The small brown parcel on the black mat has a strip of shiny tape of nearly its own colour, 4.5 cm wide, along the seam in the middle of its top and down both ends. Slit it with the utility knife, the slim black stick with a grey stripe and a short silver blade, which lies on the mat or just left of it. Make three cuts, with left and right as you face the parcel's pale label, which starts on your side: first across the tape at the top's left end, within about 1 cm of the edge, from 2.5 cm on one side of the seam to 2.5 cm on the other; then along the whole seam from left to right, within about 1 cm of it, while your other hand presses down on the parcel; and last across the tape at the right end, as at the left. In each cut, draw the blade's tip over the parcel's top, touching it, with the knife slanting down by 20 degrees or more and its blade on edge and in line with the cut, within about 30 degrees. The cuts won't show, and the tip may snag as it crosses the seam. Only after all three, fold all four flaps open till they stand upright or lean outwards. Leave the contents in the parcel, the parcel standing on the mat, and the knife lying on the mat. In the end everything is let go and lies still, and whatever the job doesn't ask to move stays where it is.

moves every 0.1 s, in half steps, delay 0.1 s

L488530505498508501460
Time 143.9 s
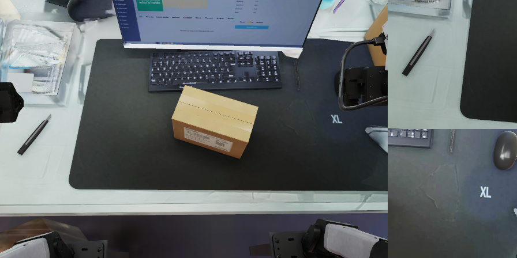C567 R585626324499588548600499504094 L410626317497588548600502503094

L476560513495516503460
L462594522493526503476
L458600531497536503500
L455608543501544504500
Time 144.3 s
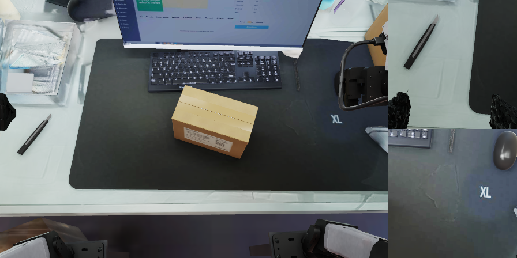C567 R585626324499588548600499504094 L406638317499591541600502499053

L455616551501550504500
L455620553503552505500
L453620553503552505500
L453618551503552503500
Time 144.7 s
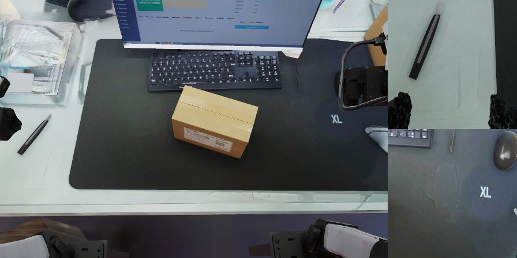C567 R585626324499588548600499504094 L398660320505594533598501480052

L451618550503552503500
L459614544503548503500
L469608536503544503500
L484594525506538501500
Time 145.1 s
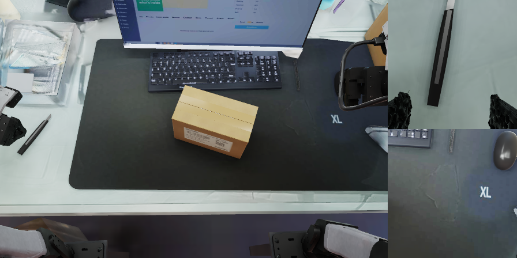C567 R585626324499588548600499504094 L391680325511596527592501461052

L493586519506532501500
L499556512506522499500
L502528511505514497500
L504508511505508497500
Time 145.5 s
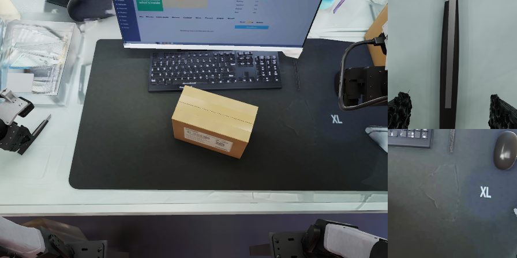C567 R585626324499588548600499504094 L389693326512596526586503449052

L505504505503506495500
L508504502501504494500
L508504500502504492500
L508504500501504494500
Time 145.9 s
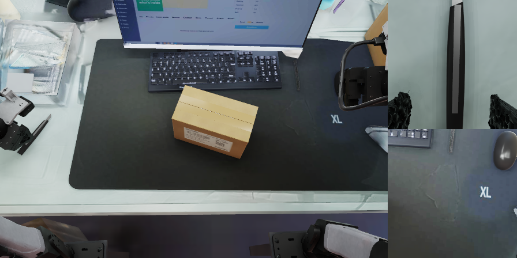C567 R585626324499588548600499504094 L389693327512595527585504448052

L506504499499502494500
L504502499
hold
hold
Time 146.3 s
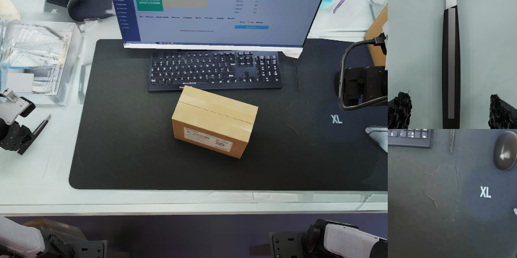C567 R585626324499588548600499504094 L390693328515595527584502446052

hold
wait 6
L500512502500500500490
L501526502500498500490
L501538504500498500495
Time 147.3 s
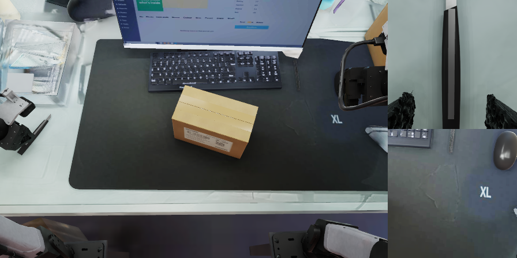C567 R585626324499588548600499504094 L390694328515595527584502446045

L503548503
L504550499
L507550497
L504536499
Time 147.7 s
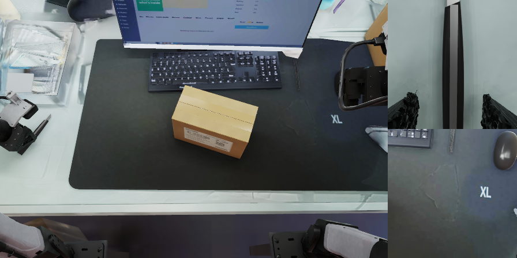C567 R585626324499588548600499504094 L390699328516595527584501446043

L504524499
L505516497
L507516496
L508516494
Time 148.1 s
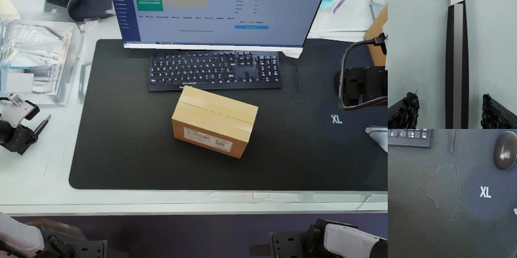C567 R585626324499588548600499504094 L389700329515595528584502447043

L508516494
L508514494
L503508497
L500504500
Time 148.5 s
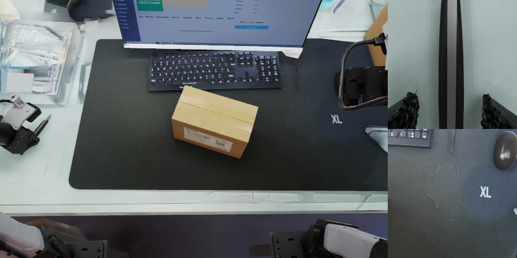C567 R585626324499588548600499504094 L390702328515595527585502447043

hold
hold
R500500500500500500460 L500502500500498502460
R500500500500500500460 L500504500500498502460
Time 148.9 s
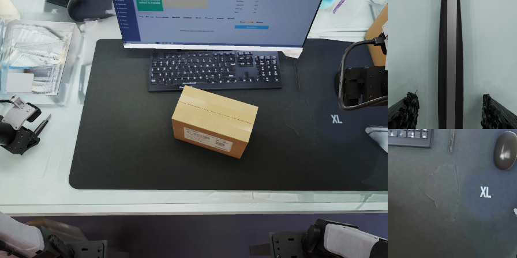C567 R585626324499588548600499504085 L390702328515595528585502447032

R500500500500500500475 L500504498500498502479
L501502496498498500486
L506480493496500499486
L508458492496500499486
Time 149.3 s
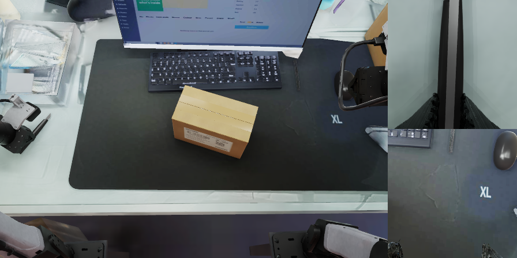C567 R585626324499588548600499504052 L389702329515595529585503448015

L524430485
L542402477496500501490
L575386470497500505490
L601384462496498507490
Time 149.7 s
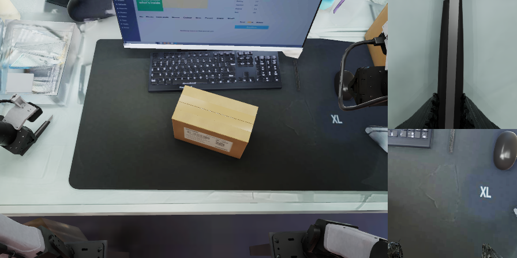C567 R585626324499588548600499504052 L394697326516595525585500448015

L627408448492494506490
L640436428487490503490
L644460423487486503490
L638468428491484504490
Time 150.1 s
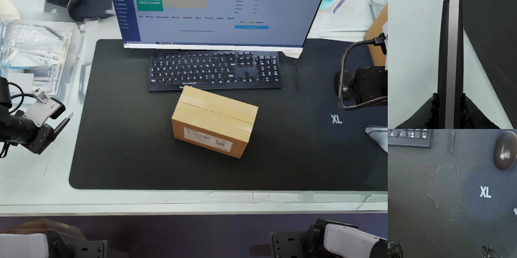C567 R585626324499588548600499504052 L416684320514596524583502445015

L636474436497480505490
L635478443501478504490
R479508493497484493500 L633488449505474503490
R458514486495466486500 L631494457508472502490
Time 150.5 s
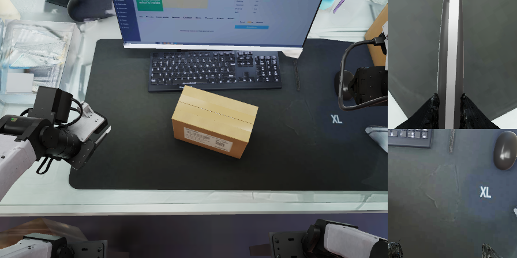C567 R585626324499588548600499504052 L442683309513597520582501443015

R434524476492444480500 L627506468513470499490
R423524468492432471500 L626512487517470496490
R419522460493424468500 L612530504520470492490
R418520456494420464500 L603544516521472491490
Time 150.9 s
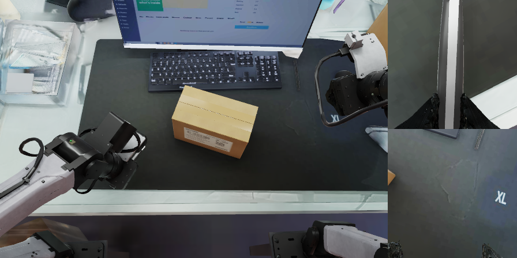C567 R573631322493590543595493531052 L465687299511598519584501445015

R421524453494418464500 L570542527521476491490
R422528449492418463500 L549536534521480491490
R426530448491418461500 L530522538519484490490
R428530450491418461500 L523516534518490492490
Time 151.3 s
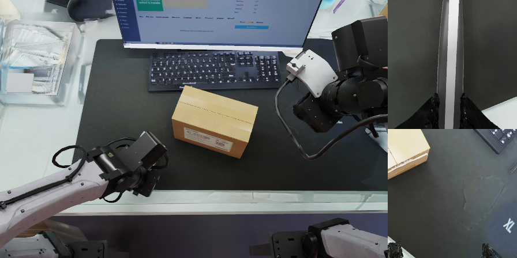C567 R557635317489592536570481569052 L474697298509597521588502453015

R429534452489418460500 L517510531516494493490
R430542457485418458500 L516506528516498493490
R430544457486418456500 L512506526514498495490
R432538459487418458500 L512508526514498495490
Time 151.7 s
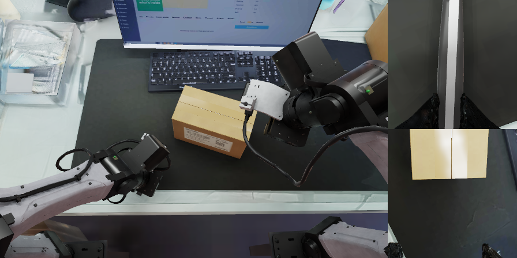C567 R541640310490595528530476592052 L475701299510597523589501455015

R462520470493444470500 L512504526513498497490
R492502484496468481500 L512500526513498497490
R512488493501486488500 L512498526513498497490
R516486493502494492500 L512498526513498497490
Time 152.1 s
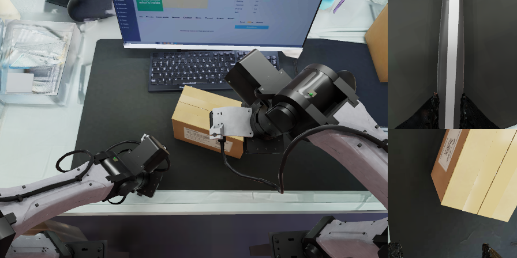C567 R533646306494597522500478598052 L475702298510597524589501455015

R516488493500496492500 L512500526513498497490
R516490493499496494500 L512498526513498497490
R512490493499498494500 L512498526513500497490
R510496494 L512500526513500497490
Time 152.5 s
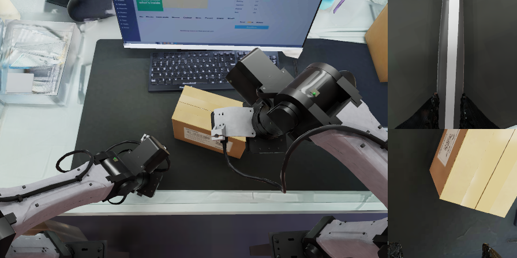C567 R534645306496597523497477597052 L475702298510597524590501455015

R505498495 L512498526513500497490
L512498526513500497490
L512500526513500497490
L512500526513500497490
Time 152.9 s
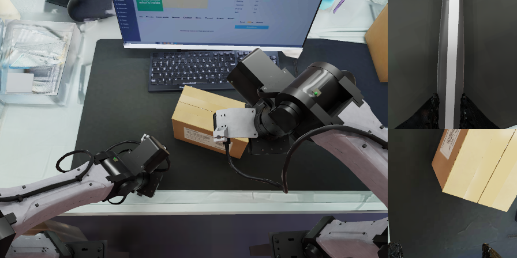C567 R535644305498598522497478597052 L475702298510597524590501455015

L512498526513500497490
L507498514513500497516
L500496500513500497516
L498478501511500496514
L488460507510496500500
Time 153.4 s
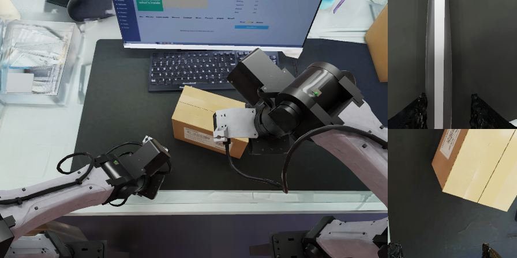C567 R535644305498598522497478597052 L476701298513596525589500454029

L477432511508498500500
L472404516509500498500
R467514492500488498500 L453380532509508490500
R434528482499476494500 L437370541506516483500
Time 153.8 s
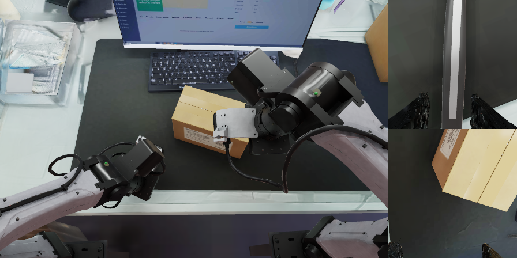C567 R535644305498598522496478597052 L472695297513596526590500456029

R396548471499462487500 L425370546506532473500
R375562471500456484500 L428370545510546467500
R360564473502454484500 L444368555521558462500
R354562476503454486500 L462364565535566457500
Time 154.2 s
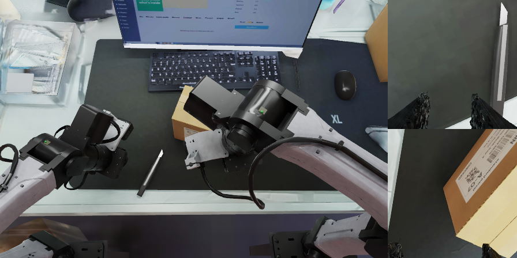C567 R520652298502598519472483595052 L458679307525593527588489454029

R355564480503452486500 L482360578553572457500
R362570482504448484500 L493360589565572458500
R379580492502446482500 L504364596578568465500
R390588503502444482500 L508364605590562468500
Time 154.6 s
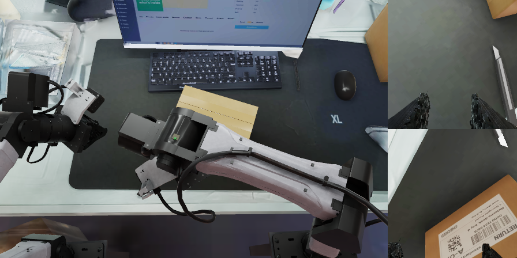C567 R497663293505598520448486584052 L450662320550579535573483434029

R404594514502444482500 L515388577577548477500
R411600520502442482500 L517410551559534485500
R422598519500444482500 L516432526541524493500
R431598515500448484500 L509442521532516495500
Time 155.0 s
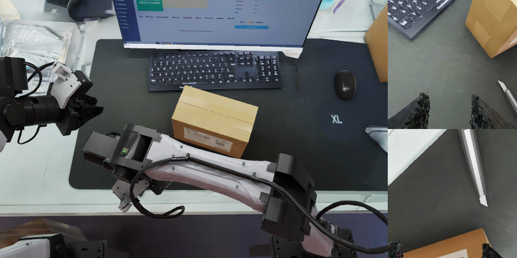C567 R482677294509597521427492567052 L451653328565564542559493419029

R450592511501456486500 L506448520527510498500
R466588506501462488500 L504450519525508498500
R479560503500474492500 L502458517519506498500
R487540501501482494500 L500472508513504499500
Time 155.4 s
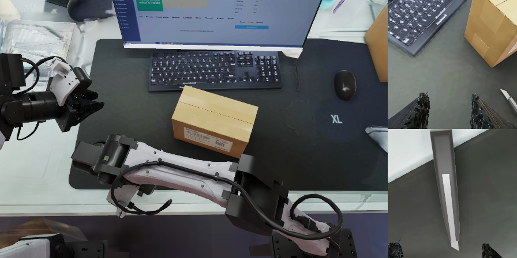C567 R474690296510597523414497552052 L452649330568559544555499416029

R496526499501490494500 L500486502506500499500
R500520498501492494500
R503520497499494494500
R503520497499496494500
